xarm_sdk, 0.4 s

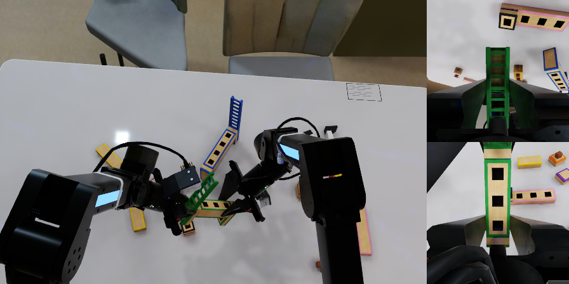R 361 -53 95, -33 70 -63, 94 30 -16, 31. L 345 26 150, 8 -62 -78, 94 31 -16, 31. Camera 6 -11 1023, 50 -2 -86, -4 -100 1
right.set_servo_cartesian([361.1, -53.5, 95.5, -165.5, -49.1, 96.6])
right.set_gripper_position(318)
left.set_servo_cartesian([344.6, 26.4, 149.5, -168.6, 37.5, 115.2])
left.set_gripper_position(317)

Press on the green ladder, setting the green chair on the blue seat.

right.set_servo_cartesian([357.4, -42.9, 105.0, -163.4, -51.7, 94.7])
right.set_gripper_position(0)
left.set_servo_cartesian([344.2, 19.3, 147.8, -166.7, 36.5, 113.9])
left.set_gripper_position(0)
